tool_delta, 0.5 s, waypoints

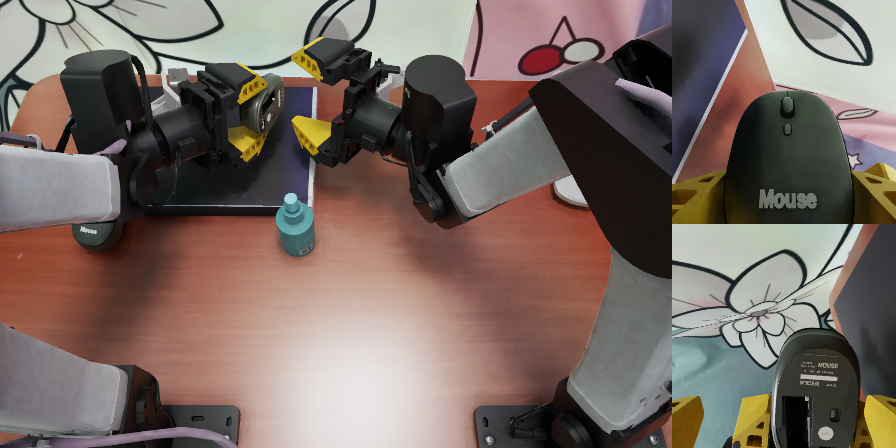R -45 441 411, -83 8 54, -8 96 -27, 83. L -102 454 397, 72 30 62, 10 -94 34, 57. Camera 581, -1 89 46, 100 1 0

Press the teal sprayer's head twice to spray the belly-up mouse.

R478505474476488472495 L497491443510545522494
